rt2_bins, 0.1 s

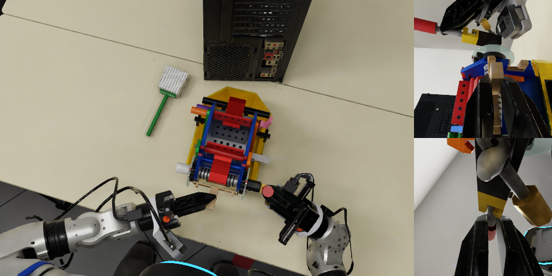R 252 -82 236, 12 79 60, -91 33 -26, 7. L 226 11 168, 54 -84 6, 0 -7 -100, 9. Camera 81 -28 942, 31 10 -95, 30 -96 0

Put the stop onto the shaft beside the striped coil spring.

0 128 128 128 128 128 128 255 128 128 125 129 128 128 255
